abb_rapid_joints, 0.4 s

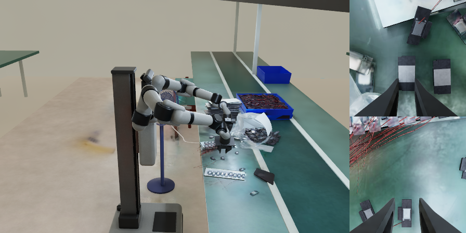R joints -73 66 -73 -107 27 19 -61, 461 -171 35, -1 42 -91, 100 1 -1, 29. L joints -57 50 -53 -106 8 34 -70, 514 102 13, -2 -36 -93, -100 7 0, 19. Torso joints 440. Base. Camera 249 -1806 834, -3 94 -34, 100 3 0
T_ROB_R: MoveAbsJ [-73.0,66.3,-72.7,-106.6,27.3,18.7,-60.6], vmax, fine, tool0;
T_ROB_R: g_MoveTo 28.9;
T_ROB_L: MoveAbsJ [-56.9,49.5,-53.5,-106.3,8.2,34.0,-69.9], vmax, fine, tool0;
T_ROB_L: g_MoveTo 19.4;
Set_torso [440.0];
Set_base [0.0,0.0,0.0];

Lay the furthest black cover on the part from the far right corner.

T_ROB_R: MoveAbsJ [-71.6,67.8,-71.7,-106.6,30.1,14.8,-60.5], vmax, fine, tool0;
T_ROB_R: g_MoveTo 29.2;
T_ROB_L: MoveAbsJ [-58.4,49.6,-53.4,-106.5,8.7,34.5,-71.1], vmax, fine, tool0;
T_ROB_L: g_MoveTo 12.3;
